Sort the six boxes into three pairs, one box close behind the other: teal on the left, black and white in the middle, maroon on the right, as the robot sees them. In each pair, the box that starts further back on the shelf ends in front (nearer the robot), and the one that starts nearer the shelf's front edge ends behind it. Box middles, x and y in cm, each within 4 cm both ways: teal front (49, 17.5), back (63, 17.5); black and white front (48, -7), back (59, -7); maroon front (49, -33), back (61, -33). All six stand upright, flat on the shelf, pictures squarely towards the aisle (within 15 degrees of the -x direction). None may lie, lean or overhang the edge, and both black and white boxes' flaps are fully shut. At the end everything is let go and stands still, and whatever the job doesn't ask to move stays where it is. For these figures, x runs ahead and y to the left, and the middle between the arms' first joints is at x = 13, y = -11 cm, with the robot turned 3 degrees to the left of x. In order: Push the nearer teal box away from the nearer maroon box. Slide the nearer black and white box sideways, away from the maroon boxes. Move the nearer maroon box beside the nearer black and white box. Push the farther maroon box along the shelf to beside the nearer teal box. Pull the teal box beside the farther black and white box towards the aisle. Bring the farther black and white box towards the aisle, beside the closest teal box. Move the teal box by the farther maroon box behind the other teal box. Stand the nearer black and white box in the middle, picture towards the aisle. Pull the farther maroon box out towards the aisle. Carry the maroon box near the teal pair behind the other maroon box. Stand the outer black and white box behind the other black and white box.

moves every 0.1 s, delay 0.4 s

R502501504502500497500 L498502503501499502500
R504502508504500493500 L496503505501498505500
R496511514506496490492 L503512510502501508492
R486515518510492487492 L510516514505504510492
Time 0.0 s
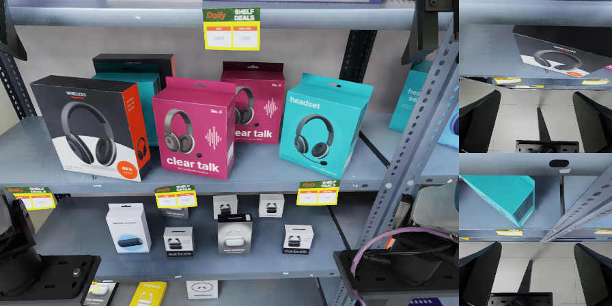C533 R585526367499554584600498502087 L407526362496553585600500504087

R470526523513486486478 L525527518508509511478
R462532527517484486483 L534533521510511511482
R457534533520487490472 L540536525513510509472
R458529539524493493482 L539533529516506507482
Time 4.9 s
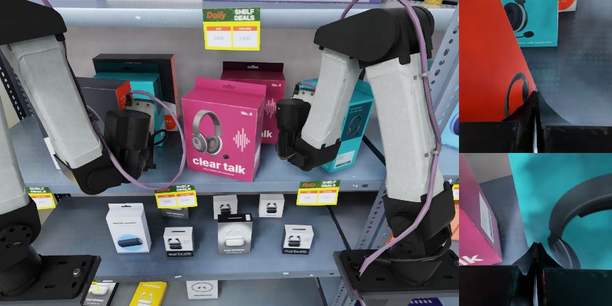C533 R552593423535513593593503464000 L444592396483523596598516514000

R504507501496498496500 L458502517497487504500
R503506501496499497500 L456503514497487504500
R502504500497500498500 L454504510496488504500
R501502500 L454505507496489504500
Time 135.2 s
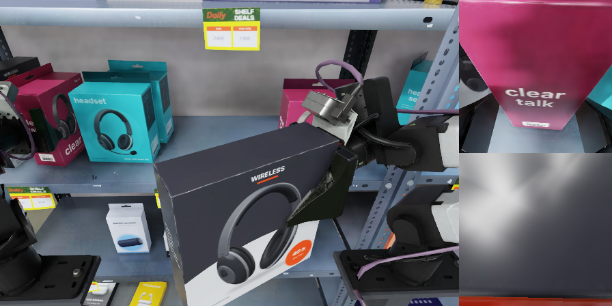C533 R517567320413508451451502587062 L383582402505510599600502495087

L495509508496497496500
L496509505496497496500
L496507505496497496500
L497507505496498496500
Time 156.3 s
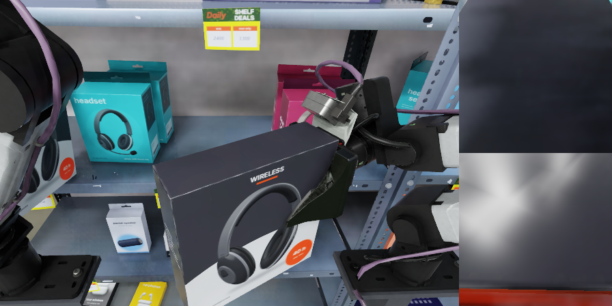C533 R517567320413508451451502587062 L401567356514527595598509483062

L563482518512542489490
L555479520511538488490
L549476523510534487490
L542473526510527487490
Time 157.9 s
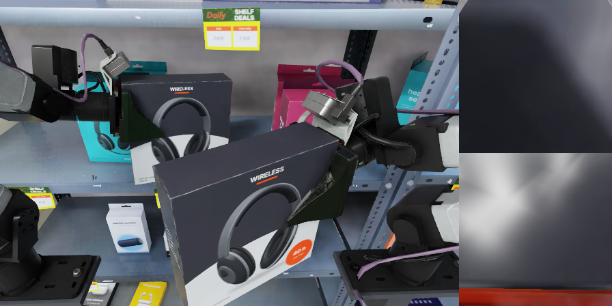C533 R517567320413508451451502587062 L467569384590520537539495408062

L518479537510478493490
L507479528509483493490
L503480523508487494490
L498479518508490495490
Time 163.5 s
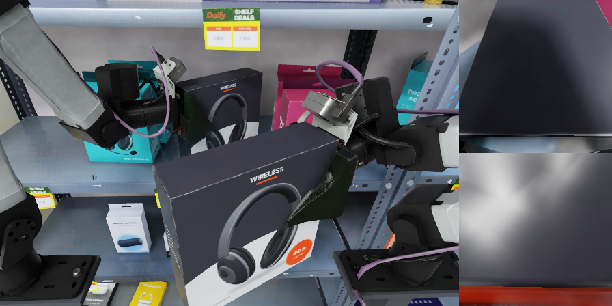C533 R517567320413508451451502587062 L483572399579511561561501421086

L470501478497497500500
L473507482494492499500
L480512484491488498500
L492523479485484497500
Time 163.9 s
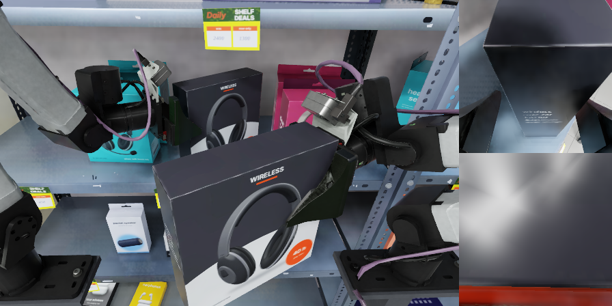C533 R517567320413508451451502587062 L476571394579510560561501420086

L499532473481481495500
L517534462481485496500
L528533459483487497500
L530523474491484500500
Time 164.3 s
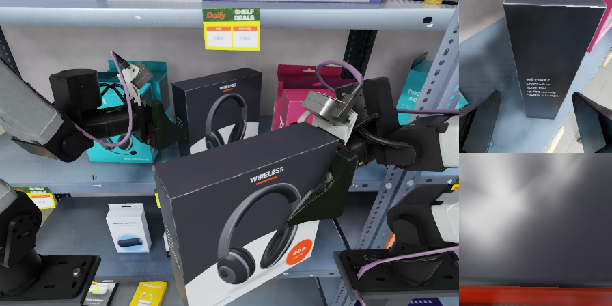C533 R517567320413508451451502587062 L469573389574511566567498426086

L525517492496479502500
L523514516502470504500
L529504533509465503500
L532497537513463501500
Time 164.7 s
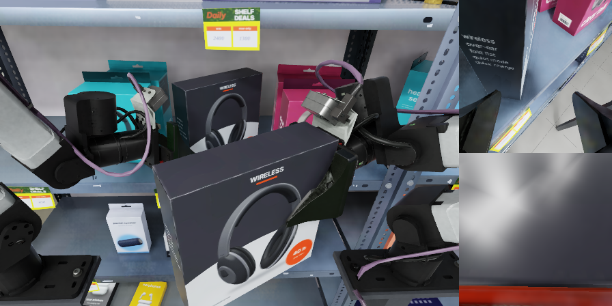C533 R517567320413508451451502587062 L482583373572522565569486429086

L527496534514463500500
L516495526512467498500
L509496520510472498500
L500496513507479498500
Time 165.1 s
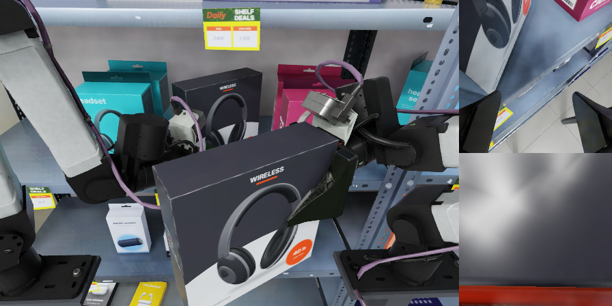C533 R517567320413508451451502587062 L494593375554529579583497444086

L498496509505484497500
L497495504503489498500
L498496502502493498500
L498496500501495498500
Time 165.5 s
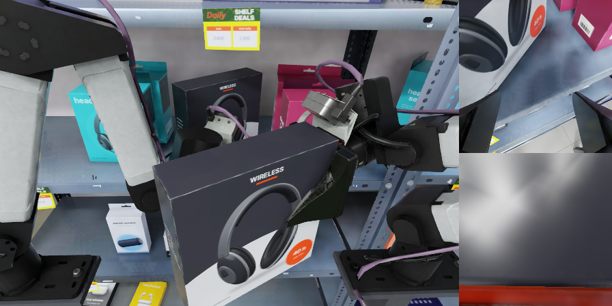C533 R517567320413508451451502587062 L502594382534520592593504465086

L499498499501496498500
L499498499501497498500
L500498499501497498500
hold
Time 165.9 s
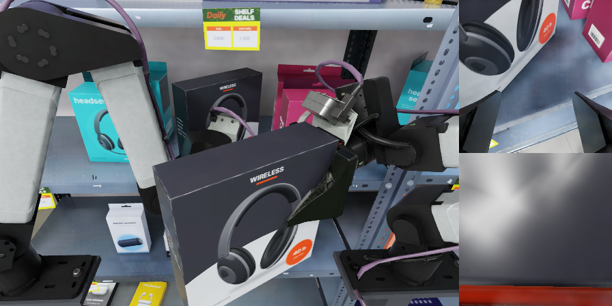C533 R517567320413508451451502587062 L501593383528517594596504471086

hold
hold
hold
hold
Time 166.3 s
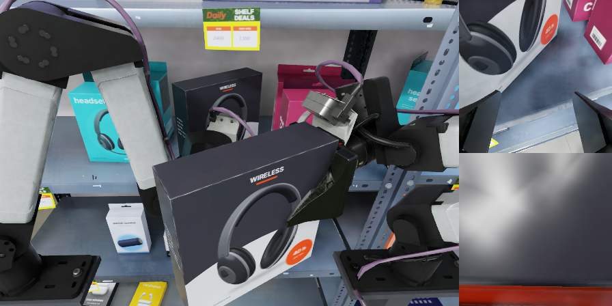C533 R517567320413508451451502587062 L501593383526516595596503473086

hold
hold
L498500503
L495499506
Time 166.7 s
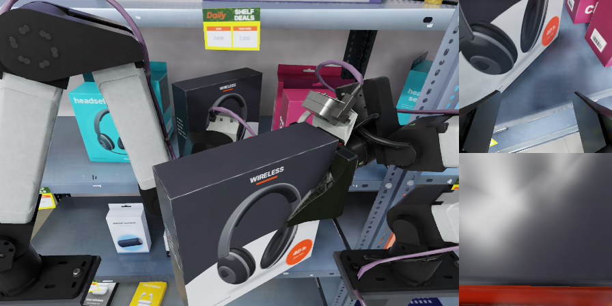C533 R517567320413508451451502587062 L501593383525516595597503474086

L490499511
L487500515
L482500521499498501500
L480502522499497502500
L478502525499495503500
L475502530499493503500
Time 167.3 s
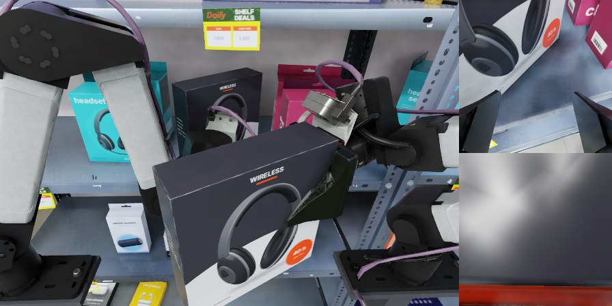C533 R517567320413508451451502587062 L500592385524515596597501476086

L474502536499491503500
L476503538499491503500
L479505538498491504500
L481508538497492505500
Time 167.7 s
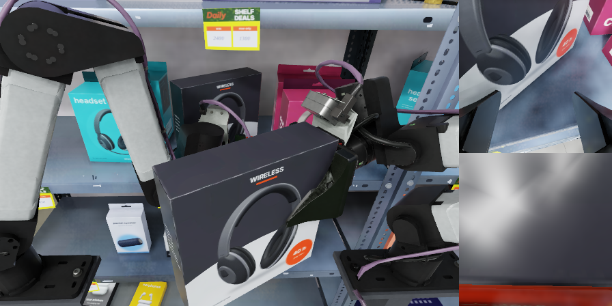C533 R517567320413508451451502587062 L494592392518515597598500482086

L483509538497494506500
L485511538496496506500
L488512533495499507500
L492511529495502507500
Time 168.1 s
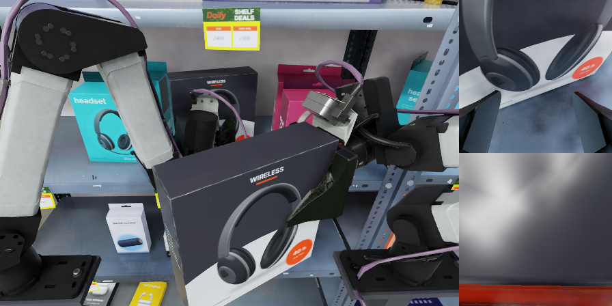C533 R517567320413508451451502587062 L488590405506513599600497494086

L496512520495504507500
L498512513495504507500
L498512507495504507500
L498512504495503507500
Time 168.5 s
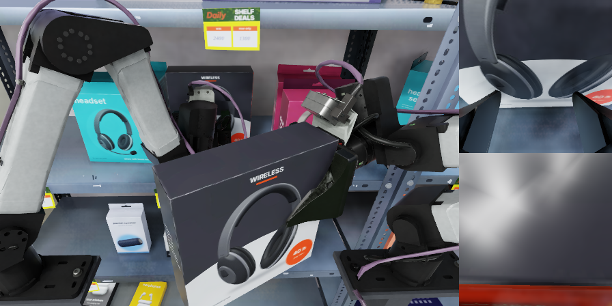C533 R517567320413508451451502587062 L484590416498512599600496502086

L497511503496503506500
L497511503496503506500
L497511503496503506500
L497509503496503506500
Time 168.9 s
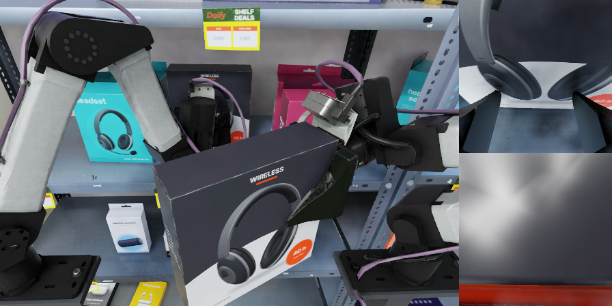C533 R517567320413508451451502587062 L484590419499513599600497501086

L497508502496502505500
L498506501497502503500
L499504500
hold
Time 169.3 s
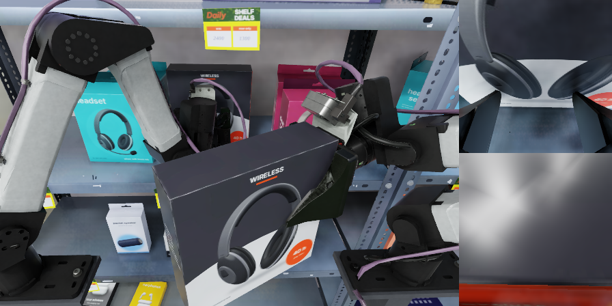C533 R517567320413508451451502587062 L484591419500514599600499500086

hold
hold
hold
L501502493498501503500
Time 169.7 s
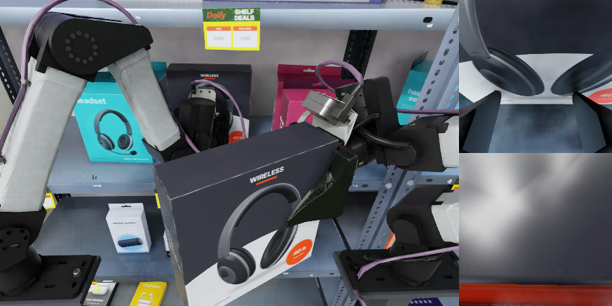C533 R517567320413508451451502587062 L484593420502517599600503498086

R499499500 L501505487495503506500
R499497503500501501490 L501506475489512513500
R498495505500502501490 L501504464484520518500
R497494510501506502490 L492496448479531521500
R496493515501509502490 L485490438475538522500
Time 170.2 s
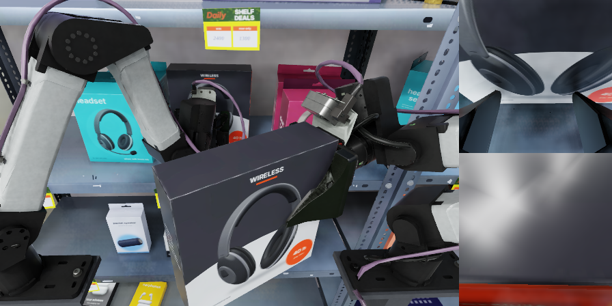C533 R517567320413508451451502587062 L483594419502519598600504497086

R494494521502512502490 L473490427473543520500
R492495524502515501490 L463494422472544518500
R490496527502518501490 L455498419473541513500
R489497530502520501490 L453501417474539509500
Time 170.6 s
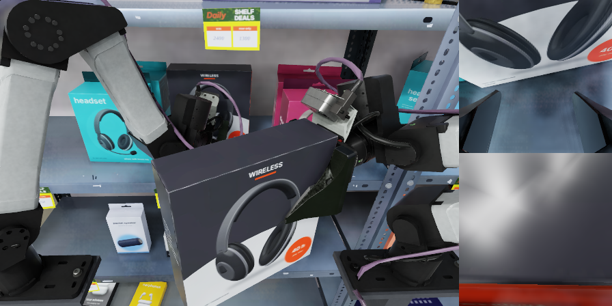C533 R516565322412507453453502588062 L482594407520538590594519471086

R488497532502521502490 L450501422476532503500
R486496534503522503490 L448499426478526499500
R485495537504523504490 L448496431481517495500
R484493539504524504490 L450492434483511491500
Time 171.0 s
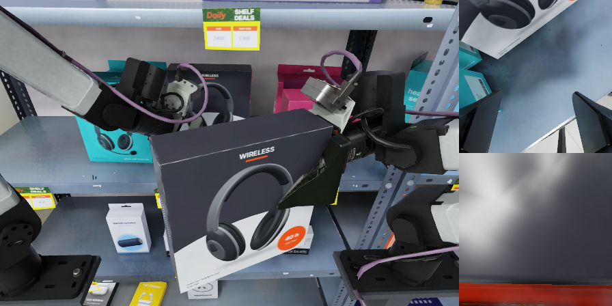C533 R514563327407507463463501593062 L467585390543558569576519437086

R484492542504525504490 L454484439487504488500
R484490544505526505490 L458476445491498486500
R483490545505526505490 L462463454498491486500
R483488546505526505490 L464456460504486487500
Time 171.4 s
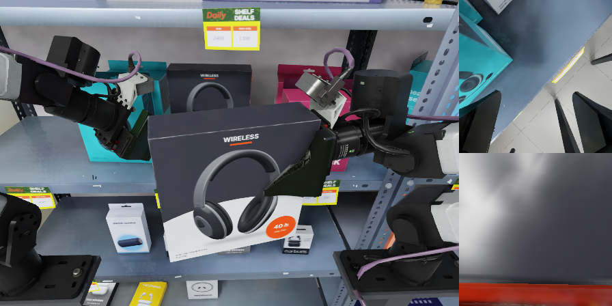C533 R511563334403507479479500598062 L445579377551565556570507429086

R484488543505523505490 L468457464507482491500
R484487541505522505490 L473461468508480493500
R486482535506518506490 L485469474507484496500
R486477531508515507490 L492475480506487497500
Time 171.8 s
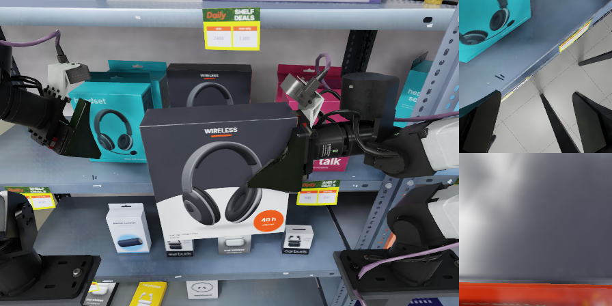C533 R506567343401511496496504600062 L423569366545561565583497445086

R488470527509512509490 L502483486505494498500
R488466524511510510490 L506488490504497497500
R489463521511508511490 L510492494503500497500
R490463519511507512490 L512494497503502498500
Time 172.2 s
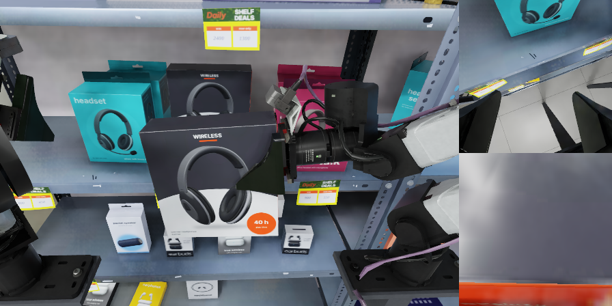C533 R504574348402519507509510599062 L409558359524554580595502470086

R490463518511506511490 L512494498503503498500
R490464517511506511490 L511495498502503498500
R491466516511505511490 L511495498502502498500
R494472512509503509490 L511495499502502498500
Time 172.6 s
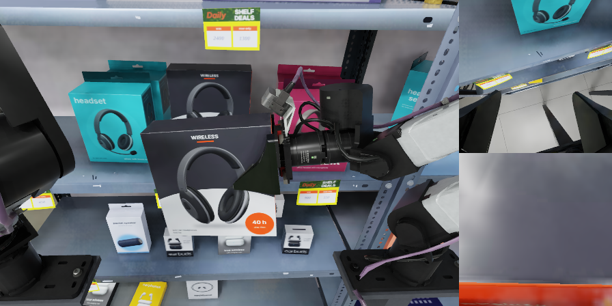C533 R504575350403520511513510599062 L408556357521553582597501475086

R496480508507502507490 L509496499
R498487504505501505490 L507497499
R499492503503501503490 L504498500
R500496501 L502499500
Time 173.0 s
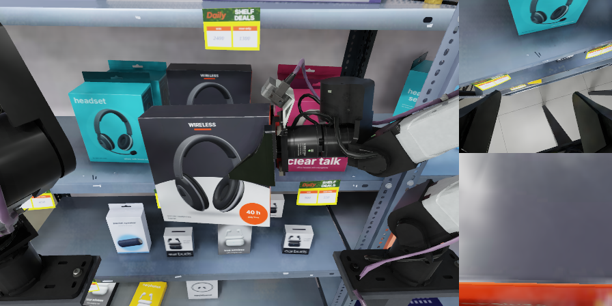C533 R502569353402514515516505599062 L409556357522552582596501474086

hold
hold
hold
R497496506500503501490
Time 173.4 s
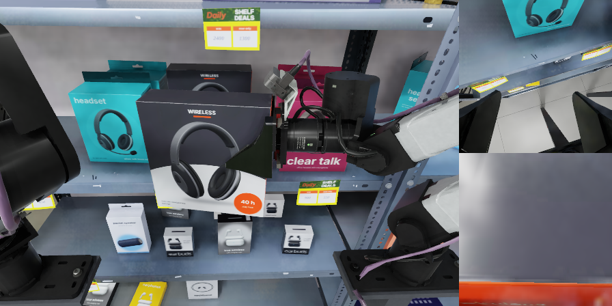C533 R501566354402509516516501599062 L411555357523551583596500473086

R494490512501505503490
R486483528502510505490
R480476541504514506490
R480480550505517506490
R485486552505519506490
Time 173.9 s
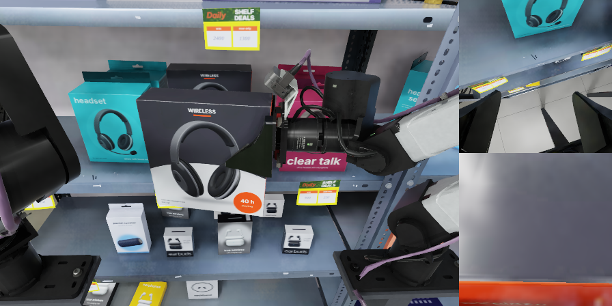C533 R501566355402509518518502598062 L411555357523551583596501473086

R492503551503518503490
R497517550500516500490
R501516544499513500490
R503510539500511500490
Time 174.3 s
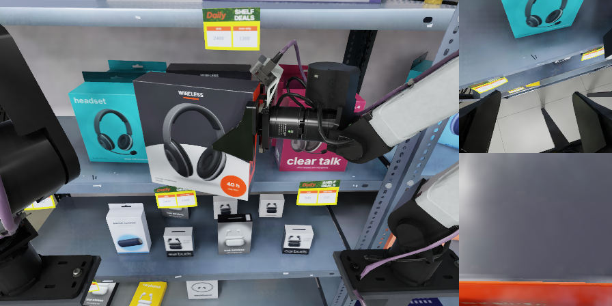C533 R494562368405506531531500595062 L411555357523551583596501473086

R502498527502507502490
R500491518504504503490
R500492510503502503490
R501496506502501502490
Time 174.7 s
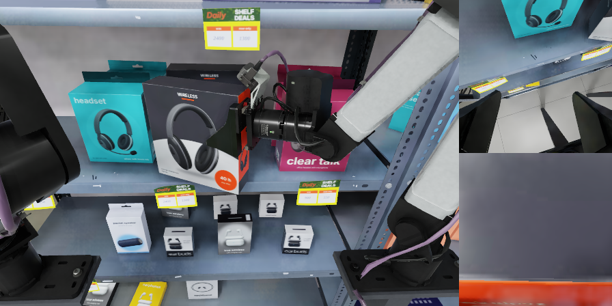C533 R493572381411512544544503590062 L411555357523551583596500473086

R501498504
R501498504
R501498504
R501497504
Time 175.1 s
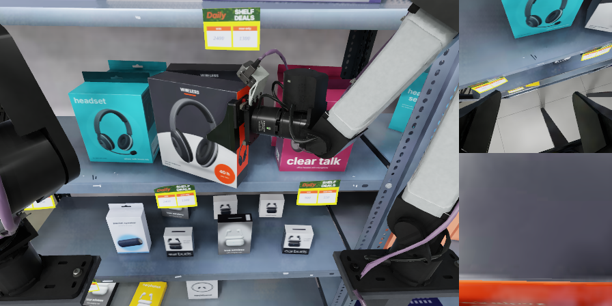C533 R493570384412509546546501589062 L411555357523551583596500473086

R501497503
R500497501
R500498500
hold
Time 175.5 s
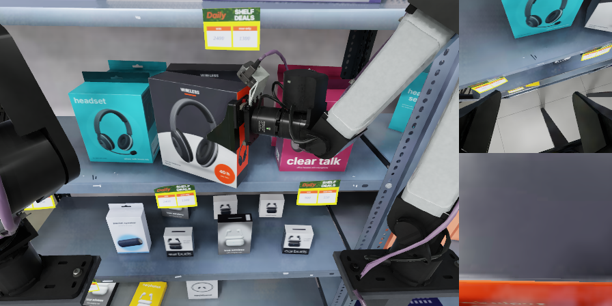C533 R493570385412509547547501588062 L411555357523551583596500473086

hold
hold
hold
R501505500
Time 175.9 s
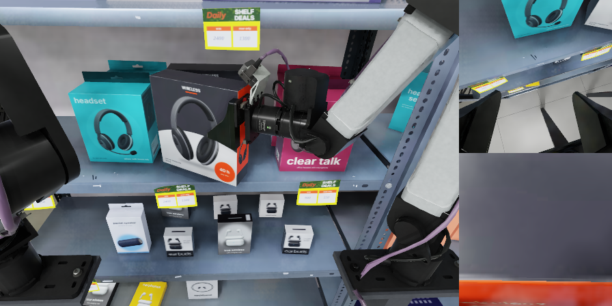C533 R493569385412507547547501588062 L411555357523551583596500473086

R502509500499501501490
R503511500
R504513499
R505510497
R505508496
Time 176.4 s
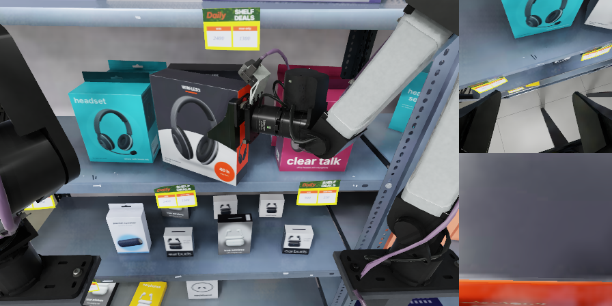C533 R493570386412507547547501588062 L411555357523551583596500473086

R505508494499500499526
R505510494498500499526
R505512494497500498523
R506528492492500493500
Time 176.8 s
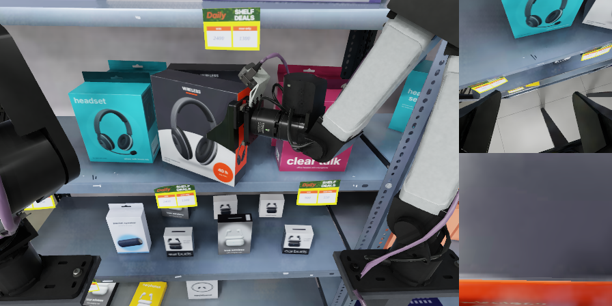C533 R493570387412505548548501588062 L411555357523551583596500473086

R506536492489500490500
R506537492489500490500
R505534493489500491500
R507530491490498491500
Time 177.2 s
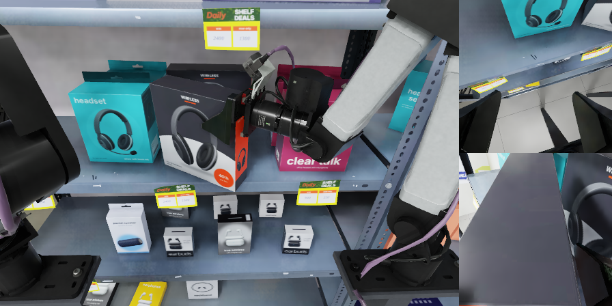C533 R492563388412494548548498588087 L411555357523551583596500473086

R508525490491497492500
R513517490493497494500
R516509489495497495500
R519506487495497496500
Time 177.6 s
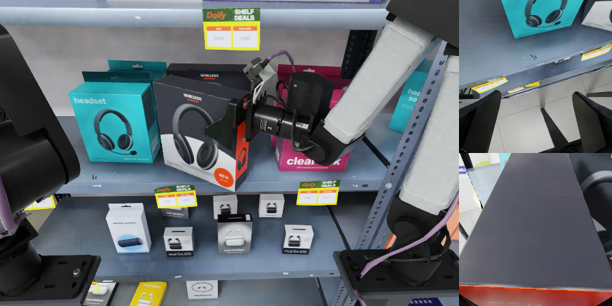C533 R494568386412499548548500588087 L411555357523551583596500473086

R520507485495497496500
R522510482494496495500
R524512479493496495500
R529507483494499496500
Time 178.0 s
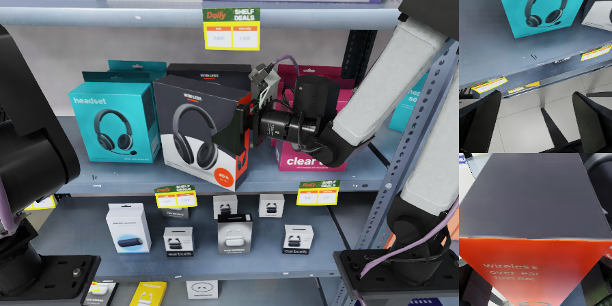C533 R499569384412503548548501588087 L411555357523551583596500473086

R532503487495503497500
R530510495490510498500
R525521500485516498500
R515539497478522496500
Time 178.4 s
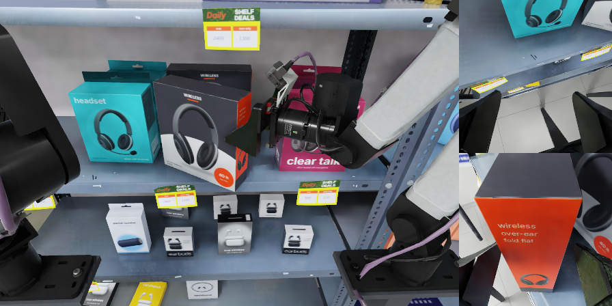C533 R507567380412503547547502588087 L411555357523551583596500473086

R510550495474527495500
R499553483475527493500
R495552480478528491500
R489548475485527488500
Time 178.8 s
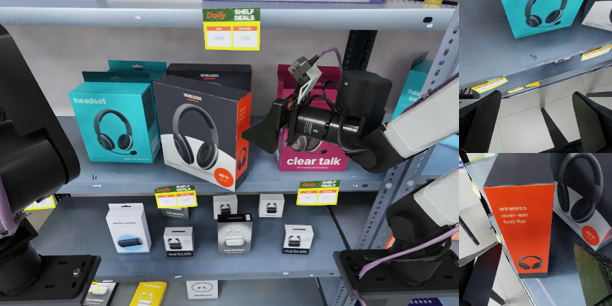C533 R515566379418504557558507582087 L411555357523551583596500473086

R485546473490526485500
R479533485499529485500
R471514499508532488500
R462504517514536492500
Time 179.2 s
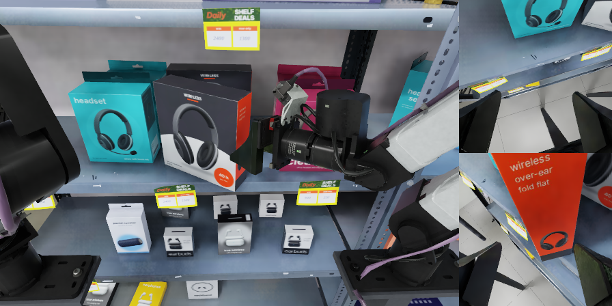C533 R507579367427521566569518570087 L411555357523551583596500473086

R459503525517538495500
R467504529515535498500
R477503526513530500500
R491500518510522500500
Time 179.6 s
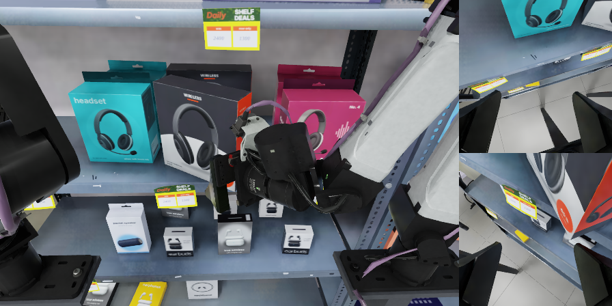C533 R494589360445530578582505556087 L411555357523551583596500473086

R496501512507516499500
R502502506504510498500
R503503503503507496500
R503505501502504496500
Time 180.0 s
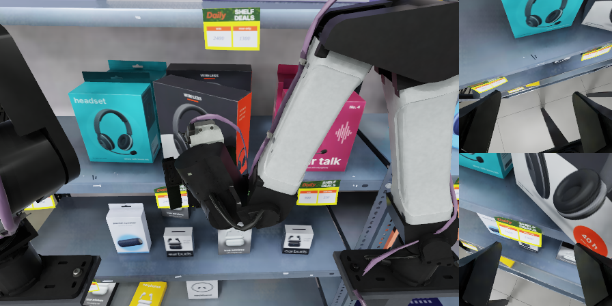C533 R481591368468519593595500532087 L411555357523551583596500473086

R502506500501503495500
R501507500501503495500
R502507500501503494500
R502507499500502494500
